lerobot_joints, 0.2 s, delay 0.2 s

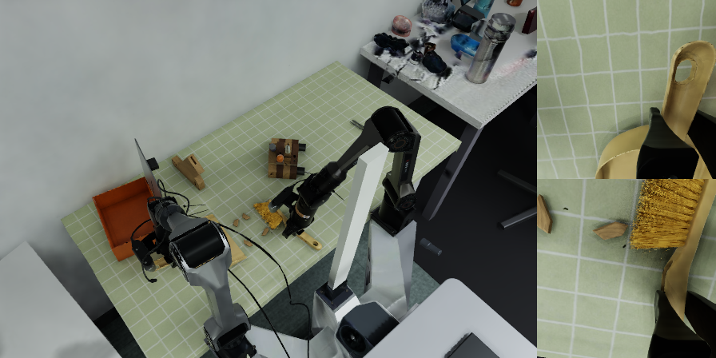R joints 66 99 -43 -18 33 71, 148 -54 18, 17 3 -98, 16 -99 0, 22. L joints -8 94 -51 7 51 -97, 273 290 65, 1 10 -100, 100 -6 0, 28. Camera -321 443 1147, 47 -39 -79, -64 -77 0
{"right_j1.pos": 65.7, "right_j2.pos": 99.4, "right_j3.pos": -43.1, "right_j4.pos": -17.8, "right_j5.pos": 32.9, "right_j6.pos": 71.1, "right_grip.pos": 21, "left_j1.pos": -7.8, "left_j2.pos": 94.2, "left_j3.pos": -51.5, "left_j4.pos": 6.6, "left_j5.pos": 51.3, "left_j6.pos": -97.3, "left_grip.pos": 28}

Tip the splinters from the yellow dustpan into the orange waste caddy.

{"right_j1.pos": 66.2, "right_j2.pos": 100.0, "right_j3.pos": -43.7, "right_j4.pos": -17.8, "right_j5.pos": 33.0, "right_j6.pos": 71.6, "right_grip.pos": 11, "left_j1.pos": -7.8, "left_j2.pos": 94.2, "left_j3.pos": -51.4, "left_j4.pos": 6.6, "left_j5.pos": 51.2, "left_j6.pos": -97.3, "left_grip.pos": 17}
